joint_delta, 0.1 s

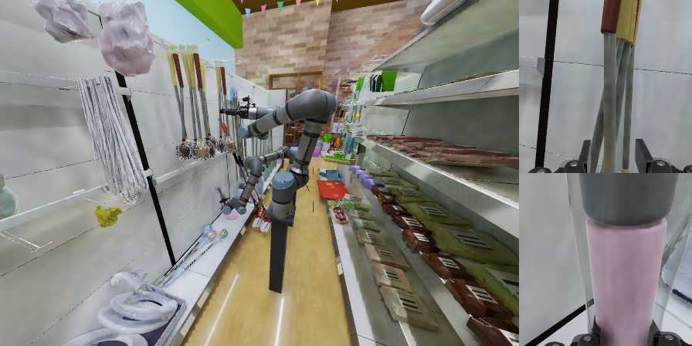R joints -40 -187 -55 -65 30 112, 668 -129 152, 47 -79 -40, -75 -60 30, 38. L joints -117 -77 -124 27 134 -3, 432 207 1107, 95 31 7, 30 -95 11, 42. Camera -112 1117 1093, 29 -89 -37, -95 -31 0

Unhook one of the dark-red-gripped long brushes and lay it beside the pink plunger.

R502514480504502503462 L511494502503488500501
